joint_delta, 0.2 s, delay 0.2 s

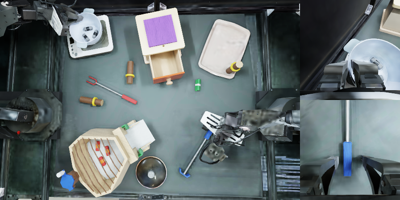R joints 3 -2 54 25 29 -74, -58 -203 12, -22 16 -96, 55 84 1, 42. L joints 82 5 40 -74 36 109, 367 293 83, 36 -64 -68, -85 -52 5, 3. Camera -1 5 702, 9 3 -100, 0 -100 -3

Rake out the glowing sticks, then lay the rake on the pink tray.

R498497500484506511499 L455475452582547447497
